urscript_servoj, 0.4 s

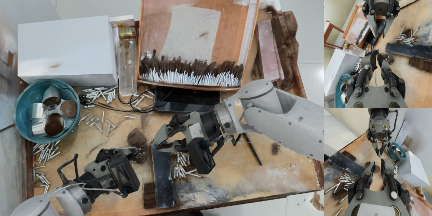R joints -33 -47 12 -92 -89 -38 -37, 316 35 117, -22 95 -23, 82 31 49, 16. L joints 104 -35 -67 -131 89 -15 -10, 305 96 102, 56 -70 -44, -81 -34 -48, 1. Camera 221 35 837, 24 -2 -97, -10 -99 0
servoj([-0.5810, -0.8222, 0.2152, -1.6003, -1.5505, -0.6697, -0.6402]) # right
rq_move(221) # right
servoj([1.8098, -0.6096, -1.1763, -2.2898, 1.5529, -0.2534, -0.1832]) # left
rq_move(253) # left

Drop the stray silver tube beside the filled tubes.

servoj([-0.5576, -0.8587, 0.1826, -1.5672, -1.5645, -0.6502, -0.6739]) # right
servoj([1.8164, -0.6066, -1.1640, -2.2798, 1.5958, -0.2369, -0.1228]) # left
rq_move(255) # left
